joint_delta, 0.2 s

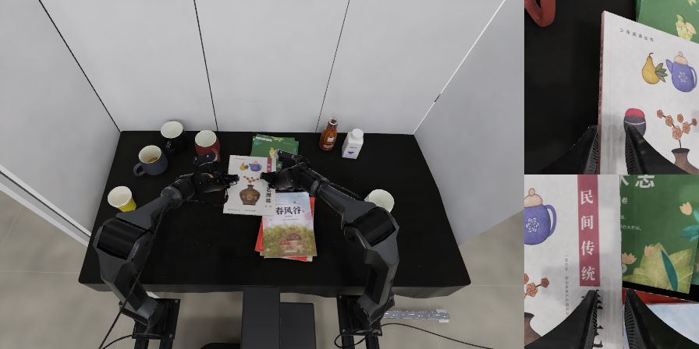R joints 32 110 -78 3 34 39, 397 -57 73, 39 28 -88, -10 -94 -34, 19. L joints -22 102 -62 -29 18 -2, 404 102 83, 51 -38 -77, -5 -91 42, 20. Camera -117 3 970, 52 -2 -85, -2 -100 1

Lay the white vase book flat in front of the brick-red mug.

R562483477460467584499 L542435572305510719499
